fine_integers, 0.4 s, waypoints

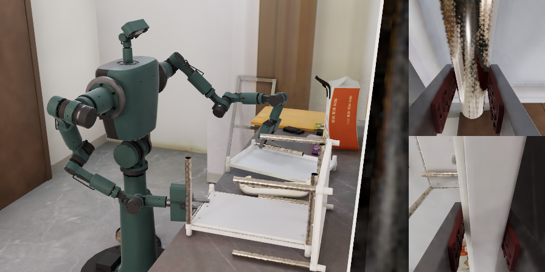R 387 -125 38, 98 22 0, 0 0 -100, 21. L 464 497 76, -33 6 -94, -19 -98 0, 21. Camera 942 -1676 929, -32 88 -34, 94 34 0
38652,-12506,3827,-13042,10445,-10448,2113,46447,49695,7553,-30519,2997,5236,2119

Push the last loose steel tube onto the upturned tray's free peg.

38653,-12507,3827,-13043,10449,-10448,0,44673,41712,13950,-31629,5001,2863,0
